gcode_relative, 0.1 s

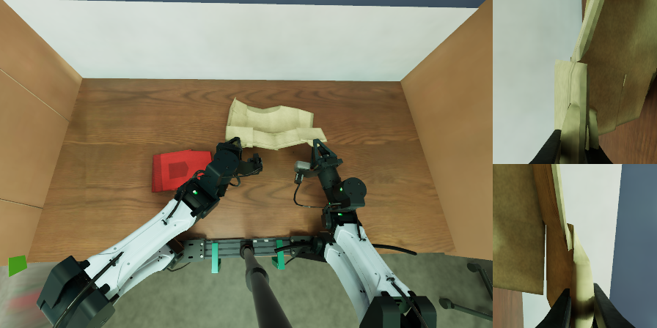R 315 -220 220, 98 17 -5, 5 1 100, 12. L 324 33 226, 87 -29 -39, -39 6 -92, 11. Camera 65 30 785, 32 -4 -95, -3 -100 4

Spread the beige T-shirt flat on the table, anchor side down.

T1 G91 G1 X-7.9 Y0.2 Z-8.9 A0.1 B3.2 C0.0 S0.0
T2 G91 G1 X-7.8 Y0.3 Z-6.8 A-0.2 B1.9 C0.2 S0.0
